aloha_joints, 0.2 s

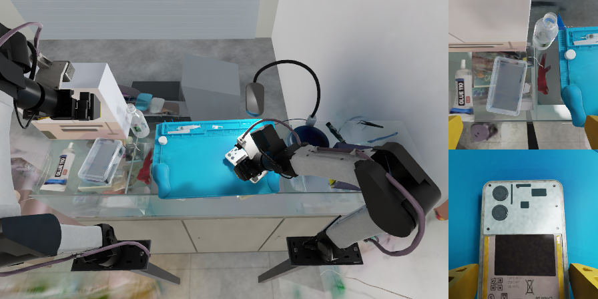R joints 36 88 40 -9 -3 -4, 277 -98 37, 39 37 -84, 65 -76 -3, 69. L joints 12 78 99 -84 7 11, 281 351 306, 47 -1 -88, -1 -100 1, 94. Camera -114 2 762, 52 -3 -85, -2 -100 2
[0.216, 1.359, 1.720, -1.458, 0.120, 0.196, 1.00, 0.621, 1.541, 0.698, -0.164, -0.061, -0.070, 0.73]

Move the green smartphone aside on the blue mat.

[0.216, 1.359, 1.720, -1.458, 0.120, 0.196, 1.00, 0.669, 1.545, 0.734, -0.161, 0.150, 0.191, 0.61]
